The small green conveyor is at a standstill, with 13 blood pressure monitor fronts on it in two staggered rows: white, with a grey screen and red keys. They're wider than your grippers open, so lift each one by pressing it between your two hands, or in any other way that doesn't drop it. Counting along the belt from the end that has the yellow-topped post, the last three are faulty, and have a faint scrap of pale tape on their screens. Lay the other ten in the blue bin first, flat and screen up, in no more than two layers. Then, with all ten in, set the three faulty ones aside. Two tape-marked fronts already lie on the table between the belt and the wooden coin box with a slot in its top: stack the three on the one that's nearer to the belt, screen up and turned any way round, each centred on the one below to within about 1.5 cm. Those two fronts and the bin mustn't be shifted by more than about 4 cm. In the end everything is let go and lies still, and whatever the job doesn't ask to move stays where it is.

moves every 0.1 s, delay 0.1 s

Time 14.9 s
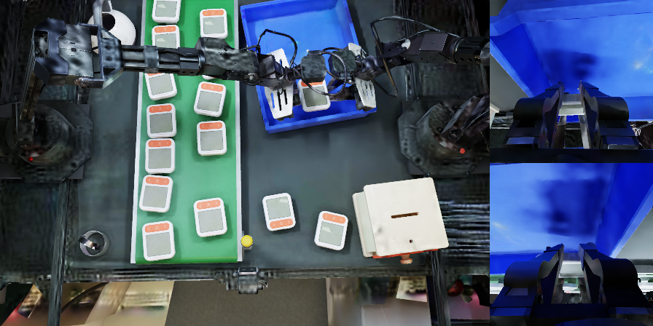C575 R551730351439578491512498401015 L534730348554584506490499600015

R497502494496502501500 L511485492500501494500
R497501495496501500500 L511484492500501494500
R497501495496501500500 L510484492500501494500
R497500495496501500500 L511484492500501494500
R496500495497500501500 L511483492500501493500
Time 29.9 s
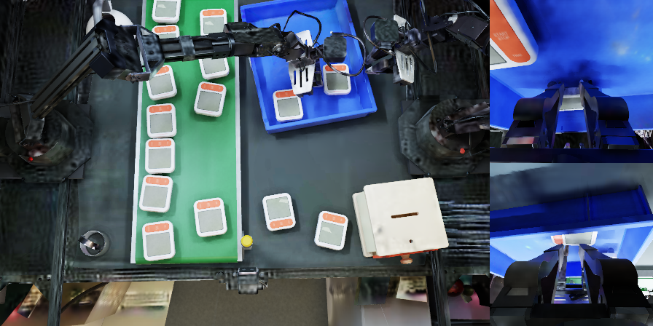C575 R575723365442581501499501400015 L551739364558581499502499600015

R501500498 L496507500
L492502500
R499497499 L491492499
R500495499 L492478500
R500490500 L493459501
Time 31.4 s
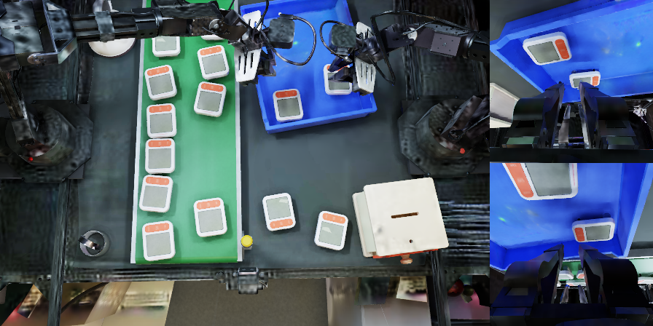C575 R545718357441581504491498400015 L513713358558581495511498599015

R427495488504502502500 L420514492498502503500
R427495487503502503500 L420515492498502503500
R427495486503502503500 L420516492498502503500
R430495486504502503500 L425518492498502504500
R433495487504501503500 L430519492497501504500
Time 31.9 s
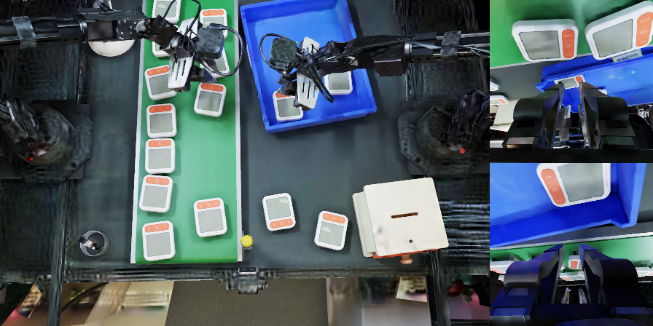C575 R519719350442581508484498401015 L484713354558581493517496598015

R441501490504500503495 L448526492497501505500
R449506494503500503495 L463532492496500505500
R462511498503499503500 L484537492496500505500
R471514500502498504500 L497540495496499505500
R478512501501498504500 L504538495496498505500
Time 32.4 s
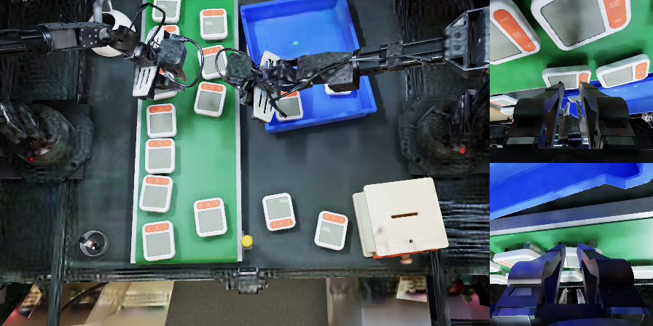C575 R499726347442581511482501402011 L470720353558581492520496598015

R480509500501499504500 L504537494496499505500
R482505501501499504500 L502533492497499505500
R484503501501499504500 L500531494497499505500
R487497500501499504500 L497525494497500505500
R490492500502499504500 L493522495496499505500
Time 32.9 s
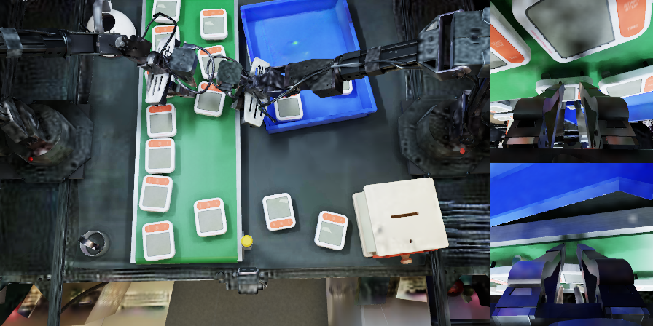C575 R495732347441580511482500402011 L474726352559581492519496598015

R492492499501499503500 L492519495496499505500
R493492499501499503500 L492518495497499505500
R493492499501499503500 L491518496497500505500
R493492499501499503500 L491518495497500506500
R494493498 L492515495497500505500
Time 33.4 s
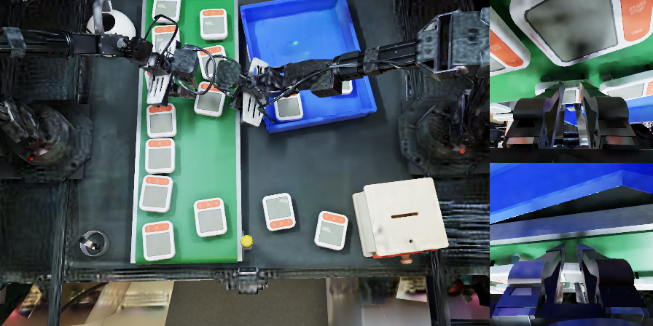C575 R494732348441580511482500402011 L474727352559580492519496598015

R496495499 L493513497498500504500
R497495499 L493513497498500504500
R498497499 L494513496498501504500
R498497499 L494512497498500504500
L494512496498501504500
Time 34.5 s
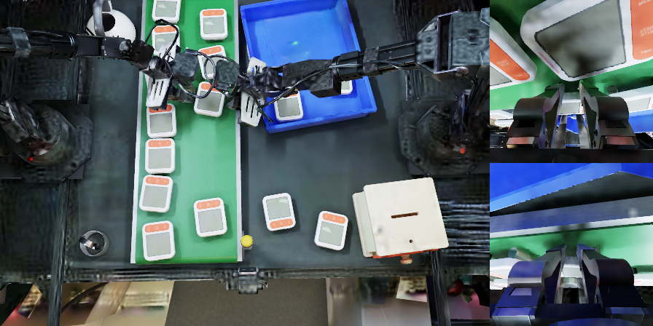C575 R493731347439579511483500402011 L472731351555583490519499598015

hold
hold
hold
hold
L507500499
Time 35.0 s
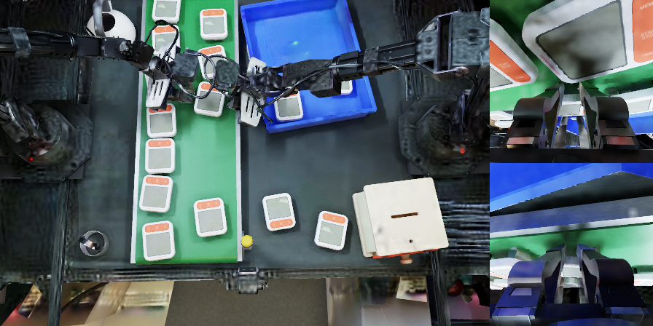C575 R493731347439579511483500402011 L472731351555583490519499598015

R500499501 L513500497
L515499497
L516496499
L515495500
L515495500
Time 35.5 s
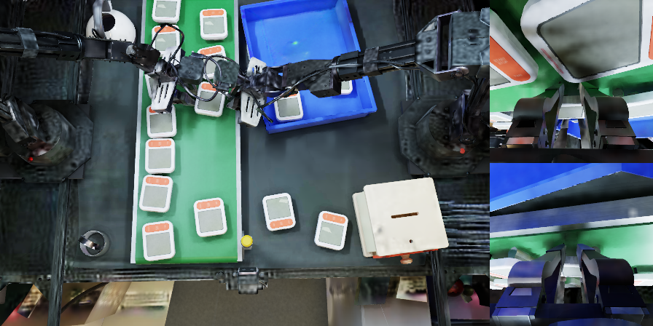C575 R493731347439579511483500402011 L475732349554584490518501598015

R498497501501500501500 L514493500500501497500
R495494501501499502500 L512491499500501497500
R493485502501499503500 L508484500500501496500
R491477502501500504500 L507475501501501495500
R493463503500500504500 L509460502501500495500
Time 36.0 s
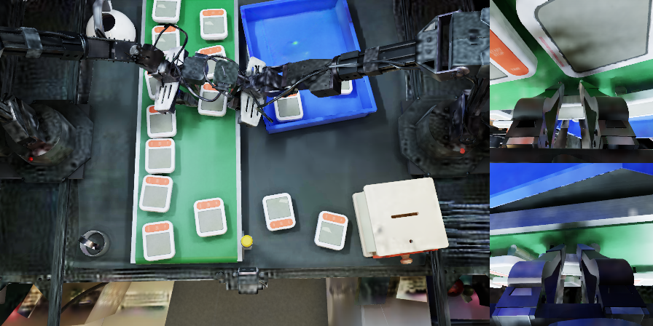C575 R492729347439578511484501401011 L475731349554583488519501598015

R496454502500500503500 L511450502501500495500
R509458509500497502500 L524452507502497494500
R521467515500494500500 L536458513502494492500
R534479521499492499500 L549469517502491491500
R543490521498491498500 L558477518502490490500
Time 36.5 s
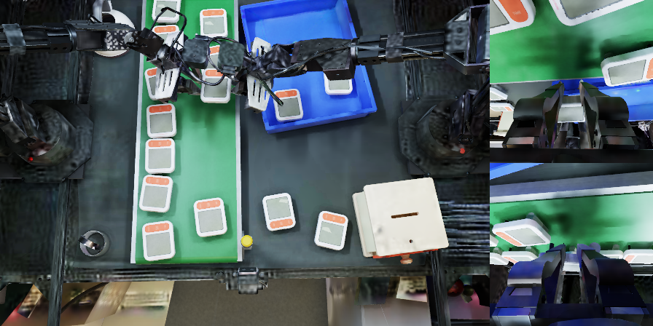C575 R499714352439579508492504400011 L482718352557582492511502599015

R551499523497489497500 L565481520502488490500
R554502523497488497500 L569482521502487490500
R557504523496487498500 L572482523503486492500
R559505523496487499500 L574480525504486494500
R559506523495486501500 L575480525504487496500
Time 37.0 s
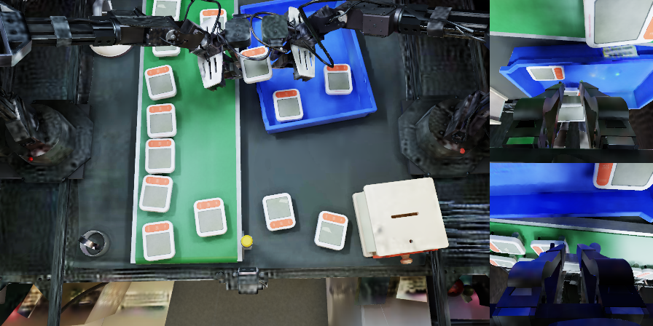C575 R523713366441581496514505401011 L507717362561579506487502599015

R558507521494485503500 L574480526504487498500
R550515517493487503500 L565489525503489499500
R542523513492489504500 L557496522503491499500
R524535503493493502500 L539506514503495497500
R510543496493497500500 L525513508503498496500
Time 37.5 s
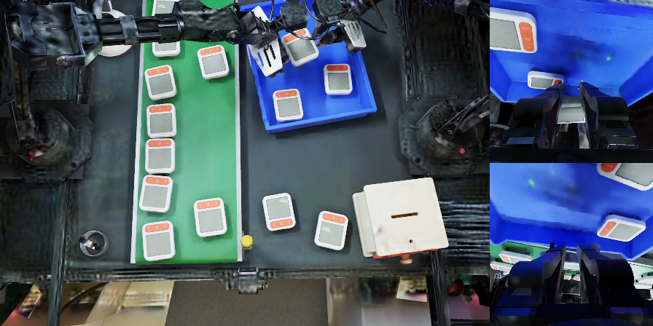C575 R544718379440578484533506406011 L529722372555582517469501595015

R501541491494499499500 L515510505503500495500
R499535489494500499500 L513503504503501494500
R497523489494500500500 L511493503503501494500
R496514487494500500500 L511486502503501494500
R496510487494500500500 L511482502502501494500
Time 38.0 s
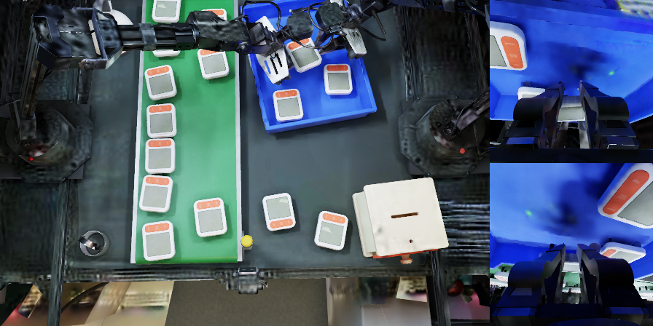C575 R546728379441579484533505406011 L530731373554582518469500595015

R496509487494499500500 L511481501502500494500
R496508488494499500500 L510481502502500494500
R496508487494499500500 L510481501502501494500
R496507487494499499500 L510480502502501494500
R496507487495499500500 L510480502503501494500
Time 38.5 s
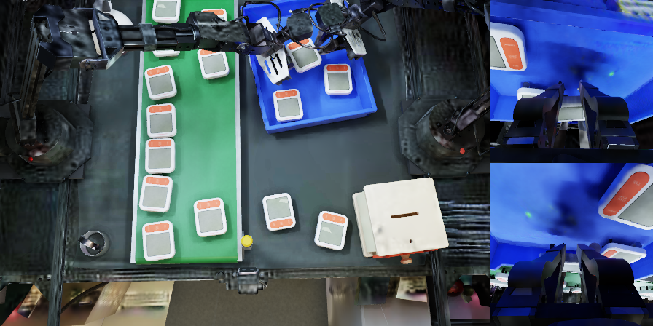C575 R546728379440579483533505406011 L530731372554582518468500595015

R496508487495499500500 L510480502503501494500
R496507487495499500500 L510481501502501494500
R496507488495499499500 L511480502502501494500
R496507488494499499500 L511479501502501494500
R496506488495499500500 L510480501502501494500
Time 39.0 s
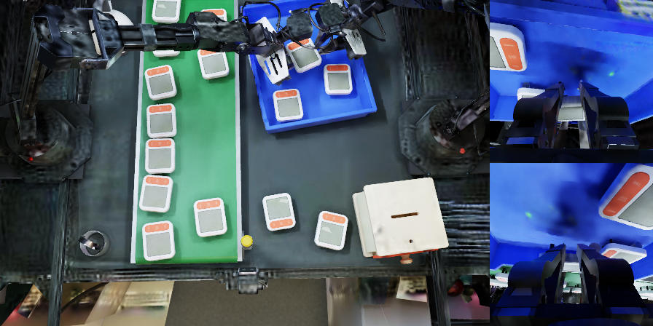C575 R546728379440579484533505406011 L530731372554582518468500595015

R496507487495498500500 L510479503503501494500
R496507488495498500500 L510479502503501494500
R496506488495499500500 L510480502502501494500
R496507487494499500500 L510479501502501494500
R496514487495499500500 L510482501502501494500
R496520487495499500500 L509485500503501494500
R496526486494499499500 L510491500503501494500
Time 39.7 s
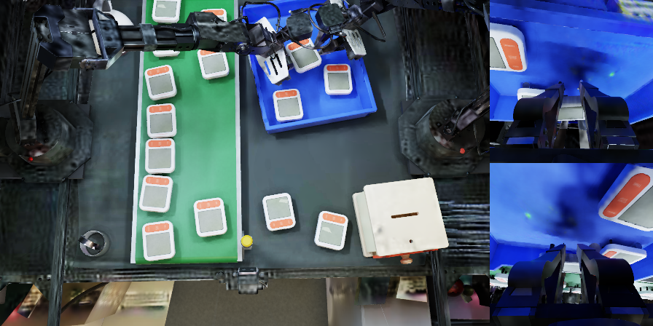C575 R546729379440578484533505406011 L530732372555582518468500595015

R496527486494499499500 L510496501502501495500
R496527486495499499500 L511498499502501495500
R496526485495499499500 L511497500502501494500
R498523487495499499500 L510496499502502494500
R499521487495499499500 L509496499502502495500
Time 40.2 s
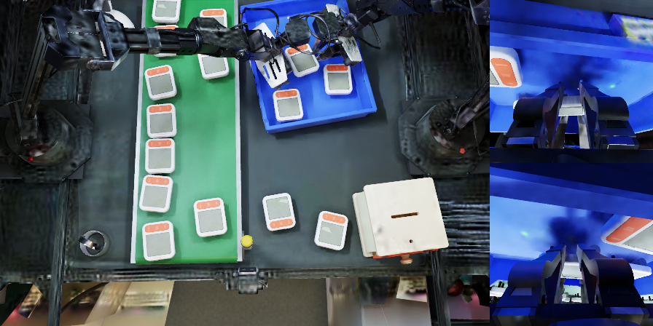C575 R546738380441579484533505406011 L530739373555582519468500595015

R504514492495500498500 L503495498501501498500
R508507496496501497500 L498495497501501500500
R507503497497501496500 L493484496
R503499497498501495500 L490472497
R491500494499501494500 L482455494501501497500
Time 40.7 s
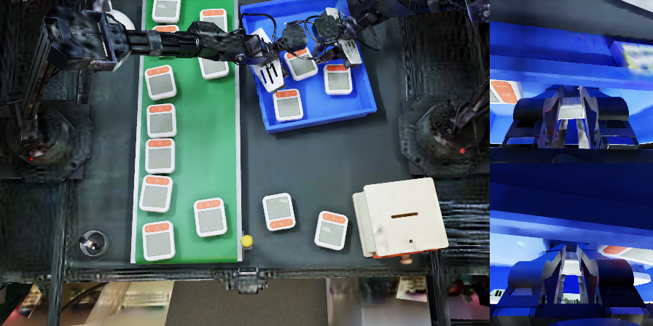C575 R547739380443581483532503405011 L527741371552584518468500595015

R480503490500500492500 L474446492502501496500
R470506484500498494500 L468445489502501496500
R466507483499498497500 L464449489502501496500
R473509486498499498500 L471460490502501496500
R480509488497499498500 L478469492502501497500
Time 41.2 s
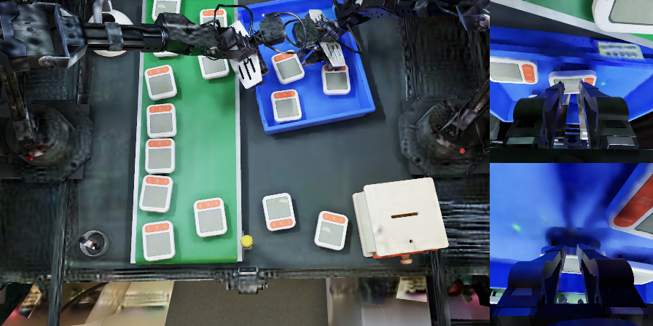C575 R535738376447584486532504405011 L512725367553583518468500595015

R490508492497500498500 L490480495501501497500
R497509493497500498500 L497485498501501497500
R504505496497500498500 L501486499501501497500
R509501497497500498500 L503487500501501497500
R509488497497500498500 L503484501502501497500
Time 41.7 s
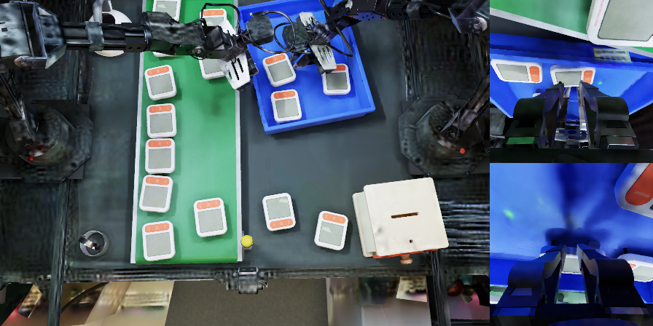C575 R533738375448584485533504406011 L509724366553583517468500595015

R507475499 L503481501502501497500
R505459499 L501479501
R504449500 L501478501
R490456502498501501500 L483480503501502497500
R475470503498503502500 L466483505501503496500
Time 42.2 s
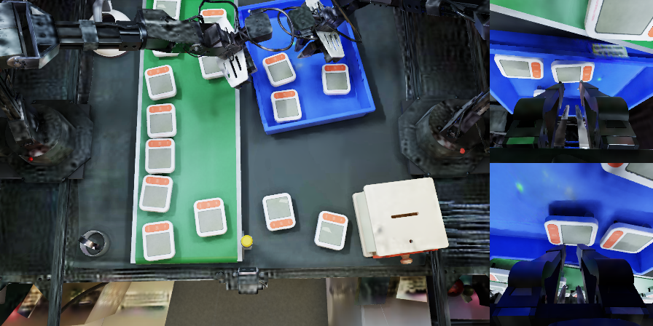C575 R533722375448584485532503405011 L507720365554583517470500595015

R458488503497504502500 L443489508501503496500
R446499500497503503500 L429495511501503497500
R442507500497504503500 L426498511500502496500
R442509501497505503500 L427500510500502496500
R448516501497504502500 L443507509499501497500
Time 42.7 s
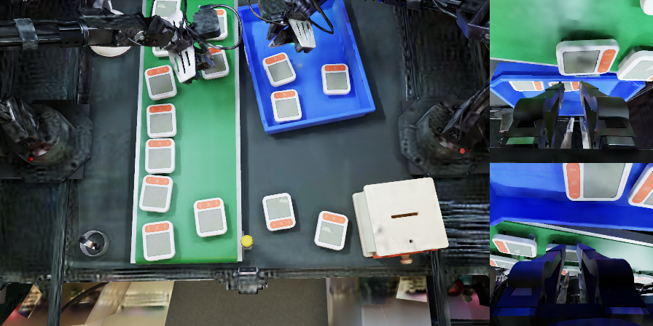C575 R514715377442580488526504403011 L481717367558580514479498598015

R453522499497503501500 L458514507
R466530497497502500500 L484523505
R475534495 L503528504
R483533495 L511527503
R487529495 L511524502
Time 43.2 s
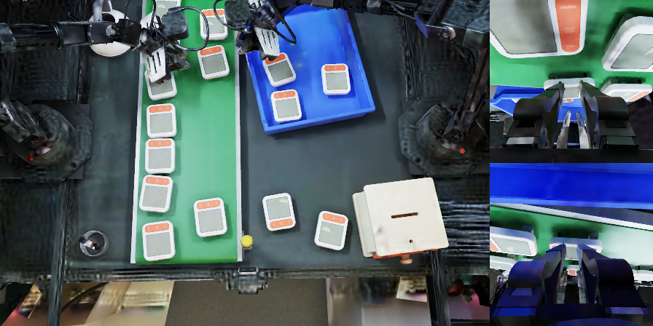C575 R497724377439579489522503402011 L471725370560579514480499598015

R490523496 L509518501
R492519496 L508514501
R496514496 L506508501
R498510496 L505503500
R499508497 L503501500
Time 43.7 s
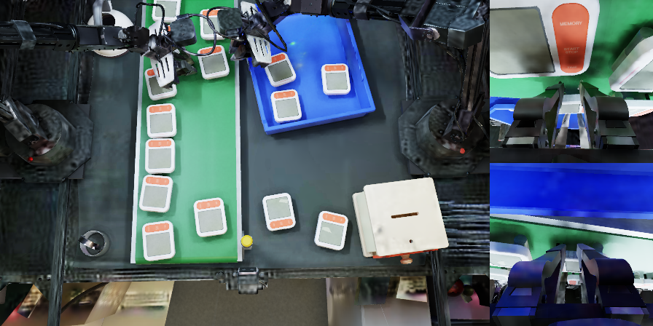C575 R494729376439579489522502402011 L472731370560579513479500598015

R499508497 L503500500
R499507497 L504500501
R500506498 L503500501
R500504498 L503500501
R500502499 L503499500
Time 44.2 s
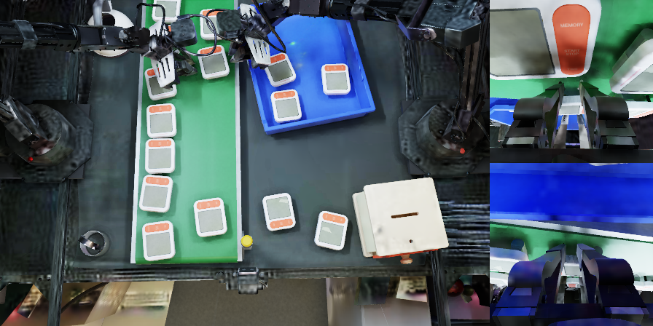C575 R494731376440579488522501402011 L473731370560579513479500598015

L502498500
hold
hold
hold
L506500502
L513500503
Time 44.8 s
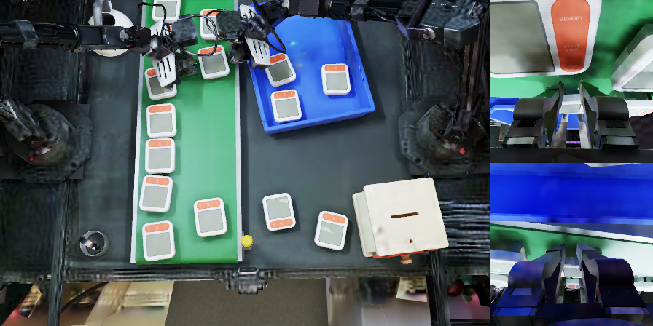C575 R494731376440579487522501402011 L474731370560579513479500598015

L513500503
L511500502
L509500502
L509500502
R496498496 L509497502501501498500
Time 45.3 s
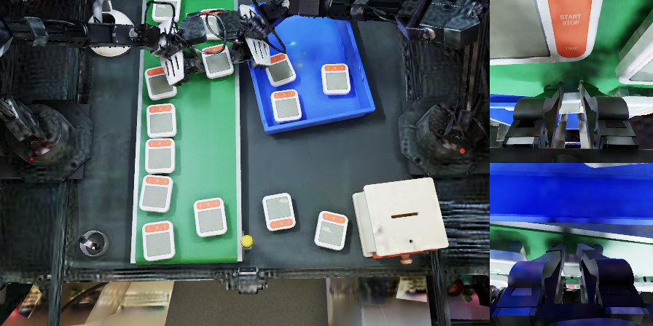C575 R494731376440579487522501402011 L478732371559579513479500598015

R492496491500499502500 L508494501
R489490488500498503500 L505488501501500497500
R486485484499498503500 L502482500502499496500
R487475484499498503500 L502472501502500496500
R487465485500498503500 L503463500502500497500
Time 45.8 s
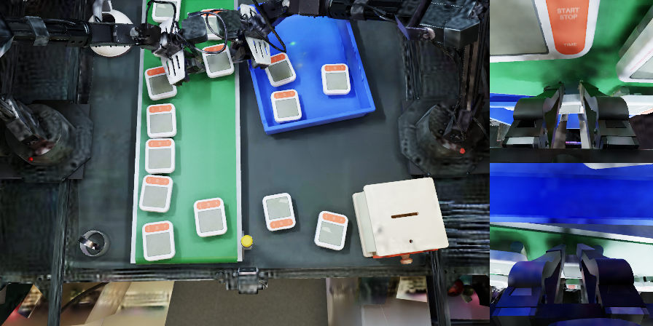C575 R494730376441579487522499402011 L478729371560579513479500598015

R497455488501499503500 L513456503502501497500
R508449493502500503500 L524452507503503496500
R526459498502502502500 L543460511504505495500
R541474501501504500500 L556470514503507494500
R552486503500506499500 L568480514502508493500
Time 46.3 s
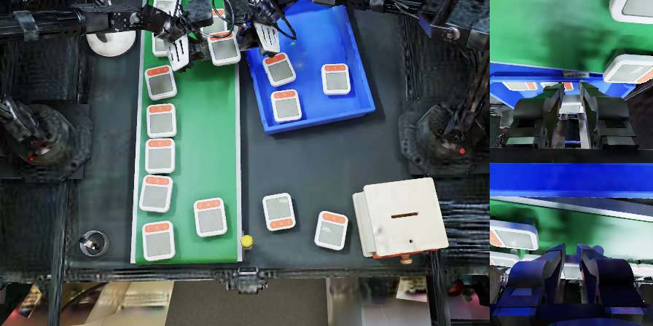C575 R503717378441580490518501402011 L487717374561578511483500599015

R556492505500506499500 L573484513502508492500
R558495506500506499500 L575485512501508492500
R559496506500506498500 L576485509501508493500
R558498506500506498500 L575485507501509493500
R557501506500506498500 L575485504501509492500
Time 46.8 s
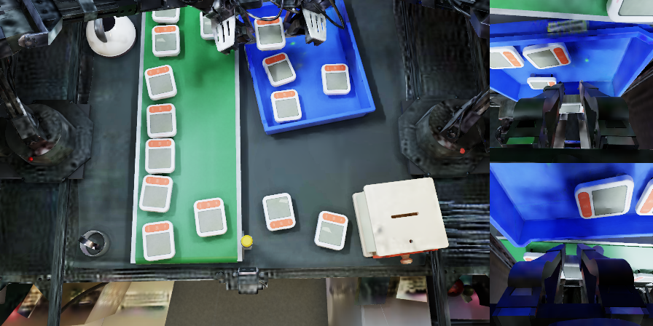C575 R531715385444583497507501400011 L514717383566575504494500600015

R548510504499505499500 L567492501501508492500
R539520502499504499500 L558501497501508493500
R521530499499503499500 L540510492501506494500
R507534496 L525513489501504495500
R499532494 L517510487501502495500
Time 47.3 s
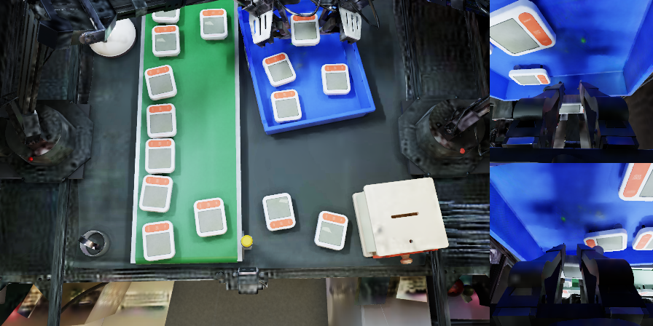C575 R547723389446584502501503400011 L530725388568573499501500600015

R497528494 L515505487501501495500
R496518493 L514496486500501495500
R495510492 L513489484500502495500
R495505492 L512485484500502496500
R494504492 L512483484500501496500
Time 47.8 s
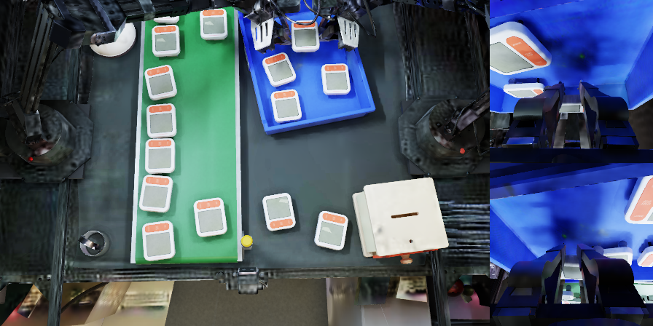C575 R548729390446584502500503400011 L531731389568573499501500600015

R494504491 L512483484500501496500
R495504491 L512483484501502496500
R495504491 L512483484501502496500
R494504492 L512483484501502496500
R494504492 L513483484501502495500
R494508492498497500500 L513487485501500495500
R495512493497496500500 L513490485500498496500
R494517493497496500500 L513496485500499496500
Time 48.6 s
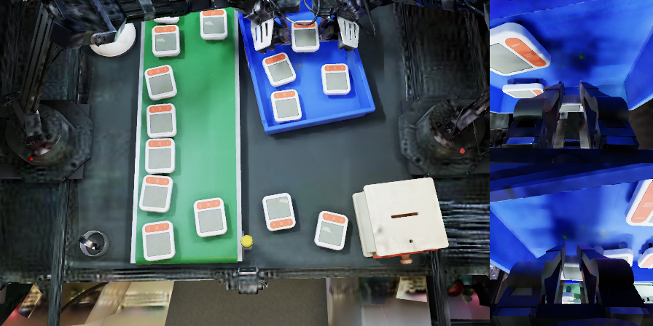C575 R548731390446584502502503400011 L531732389569573500500500600015

R493520492498498501500 L512500486501500496500
R493520492 L511503485501501496500
R492519491 L512502484500501496500
R494517491 L511500486500501496500
R495516491497499500500 L510499487500501497500
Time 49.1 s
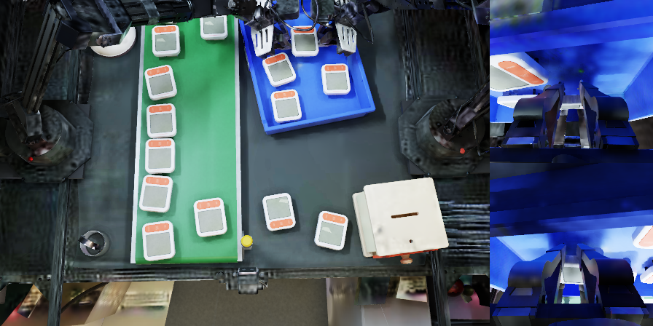C575 R548739391446584501503503400011 L532738389569573501499499600015

R501509493497500499500 L504497491500501498500
R507504494498501498500 L499495495500500499500
R510490497498499498500 L498496495500499503500
R513479499498497499500 L497499496500497506500
R510481500 L499496496501499505500
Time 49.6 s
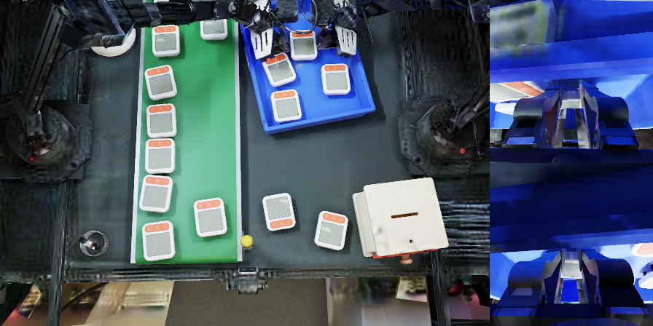C575 R550737389447585498505501400011 L530741389566575502495501600015

R507490502 L501494497
R504498501 L503494497
R503499501 L503493497
R503499501 L503493498
R502499501 L503493497
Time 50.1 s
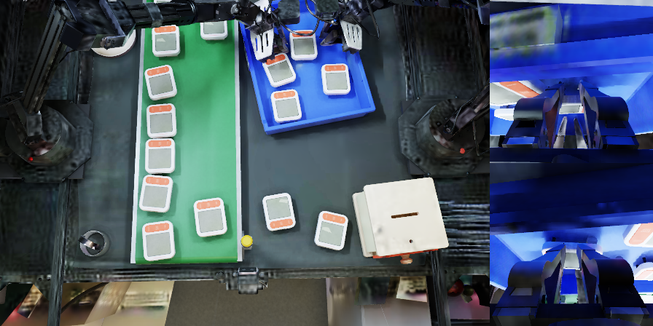C575 R551735390447585497507501400011 L530741389564577503496500600015

R502499501 L503493497
R502499500 L503493497
L502493498
L502494498
L501494500
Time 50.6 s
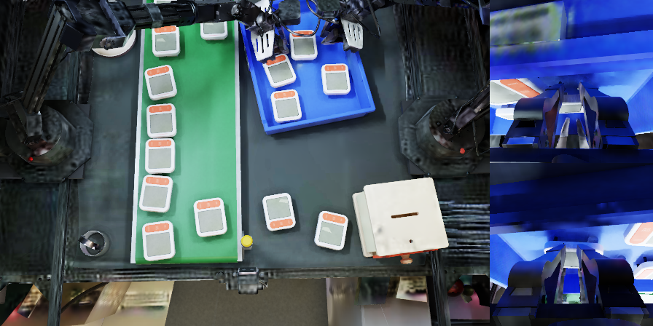C575 R551735390447585498506501400011 L530741388564577503496500600015

R501501499 L501495501
L499497503
L499498504
L499498503
L499500504
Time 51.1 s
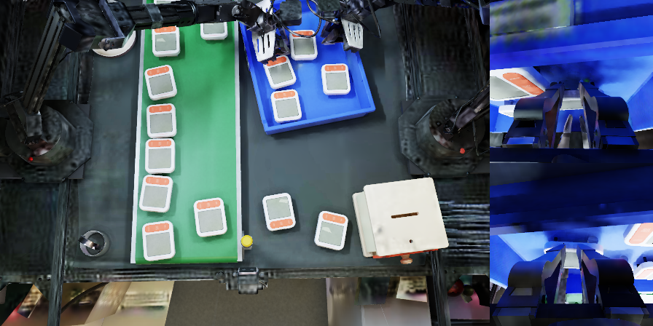C575 R551735390447585498506501400011 L531740387564577502497500600015

L499500503
L499500502
L499500502
L499500502
L499500502
L499500502
L499500502
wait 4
R512488499500500505500 L509504500499500505500
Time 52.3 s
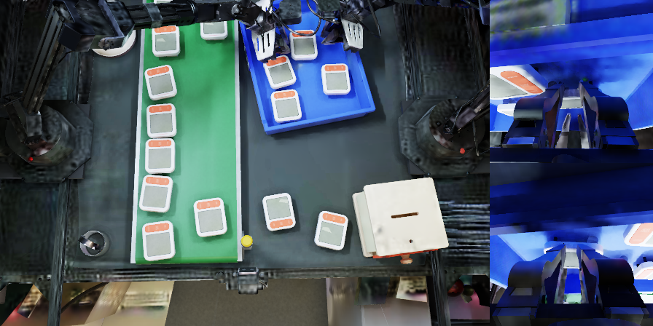C575 R551735390447585498506501400011 L531740388564576503496499600015

R524475500500500510500 L518507500499500510500
R534466502500501509500 L528510499500501509500
R537467502500501506500 L532512496501502506500
R530476500 L528511493500503503500
R522485499 L522509493
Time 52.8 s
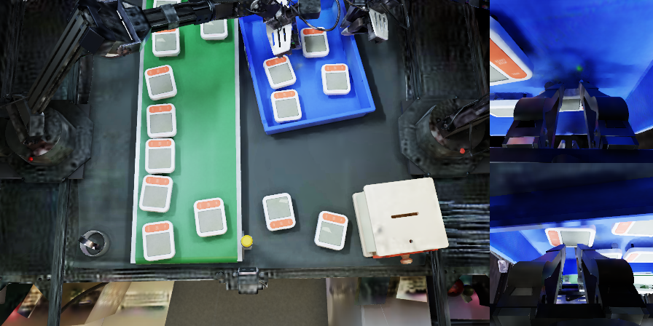C575 R564723391439579498504501400011 L540740390558582503495500600015

R511494498 L512508495
R504498498 L506507495
R501500498 L500503494
L496500493
R500498500 L496488494
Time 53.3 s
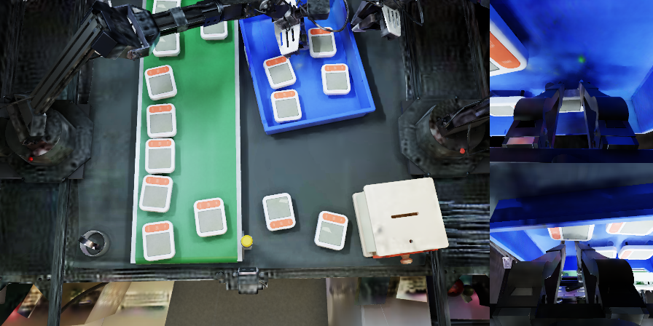C575 R567721391439579498505501400011 L542740390557582502496500600015

R500496500 L497473495
R500492500 L498456495
R499489501 L497447496
R490488500 L488445494501500499500
R480488499 L479449492
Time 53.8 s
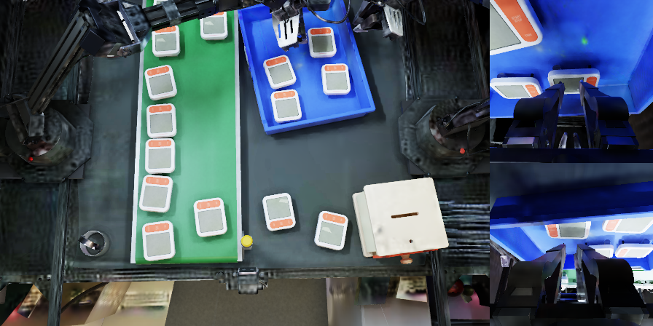C575 R567719390439579497505500400011 L539724389557582502496500600015

R462491493502497500500 L460469488501498499500
R448494490503496500500 L447486484501497499500
R437496487503495501500 L435498481501496499500
R433499485502495501500 L429503479501496500500
R430499485502496501500 L426506478501496500500
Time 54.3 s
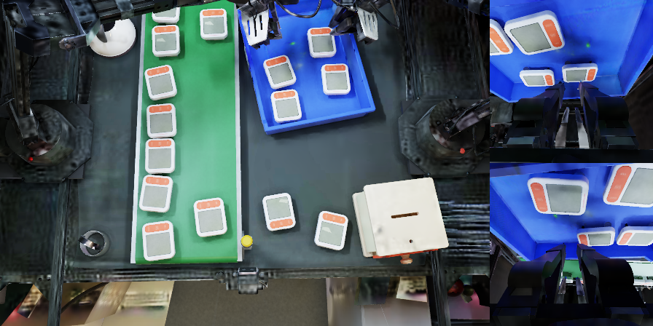C575 R547717384439579496509502400011 L517714381559581506492498600015

R429499485502496501500 L425508478501497500500
R428500485503496501500 L425509478501497500500
R429500485503496500500 L425511478500496501500
R428499485503496500500 L425512477500496501500
R428499484503495501500 L424513476500496501500
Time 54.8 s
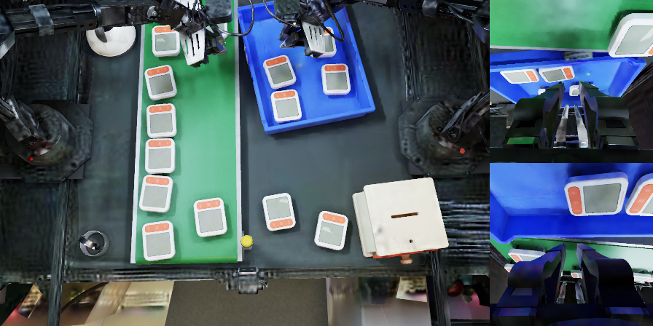C575 R521717377440580495513503401011 L488714373560579511488495599015

R428498485503495502500 L424514476500496502500
R428498484503495501500 L424515477499496502500
R428496485503496501500 L425515476499496502500
R428496484503496502500 L425517476499496503500
R433497483503496502500 L432519478498497504500
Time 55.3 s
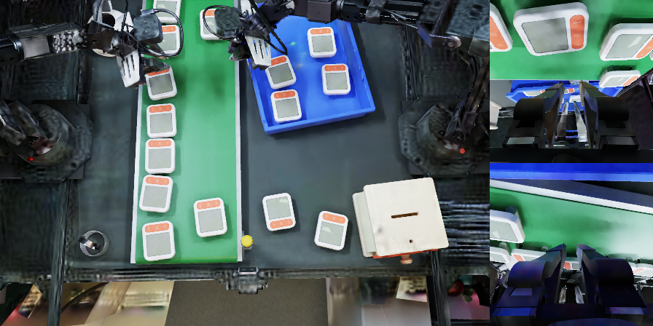C575 R488718369440580493519505402011 L453713362562576518481492598015

R438499484503496502500 L439521479498498504500
R448508487503496502500 L462530485497498504500
R456516490502497502500 L482538490496498504500
R467519493 L499540494496500504500
R475518495 L507540496495500504500
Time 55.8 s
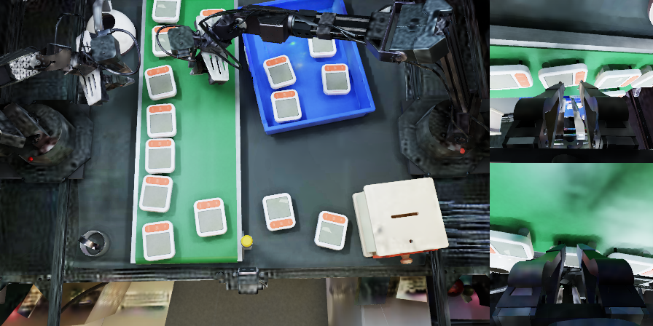C575 R469726364441580491523507403011 L439720358562575522478489597015

R481511496501500503500 L508534496495500504500
R484505496501500503500 L505529495495500504500
R487500497501500503500 L501525495495500504500
R488499497501500503500 L500522495496500504500
R490495498501500503500 L498519494495500505500
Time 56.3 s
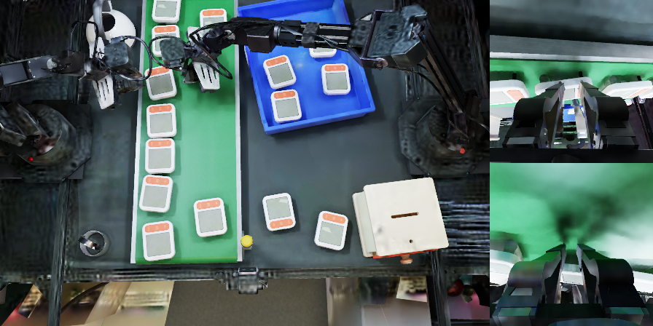C575 R465732363441580492523507403011 L443727359563575522478490597015

R492495496 L497517493495500505500
R493495497 L496515493496501505500
R494495497 L497514493496501504500
R494494497 L496513493496501504500
R494495497 L496514493496501504500
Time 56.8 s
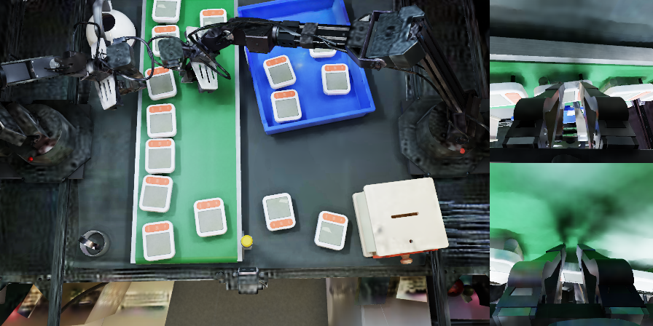C575 R464732364440580492523507403011 L443728359562576521478491597015

R495495496 L497511494497501504500
R496496498 L498507496498501502500
R498496500 L499503498
R499496502 L499501499
R499497501
